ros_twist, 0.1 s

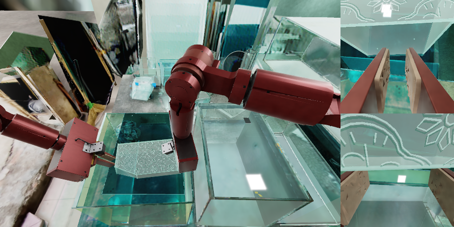R 585 -42 252, 15 -6 -99, 98 15 14, 54. L 567 174 252, 13 -57 -81, -99 -11 -8, 13. Base. Head 0 44. Camera 317 -3 688, 72 -1 -69, 0 -100 1

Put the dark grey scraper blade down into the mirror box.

right_twist: {linear: {x: 0.008, y: -0.014, z: 0.011}, angular: {x: 0.00, y: 0.00, z: 0.00}}
right_gripper: {position: 0.053}
left_twist: {linear: {x: -0.020, y: 0.036, z: 0.011}, angular: {x: 0.00, y: 0.06, z: 0.00}}
left_gripper: {position: 0.023}
cmd_vel: {linear: {x: 0.000, y: 0.000}, angular: {z: 0.00}}
head: {pan: 0.00, tilt: 0.00}
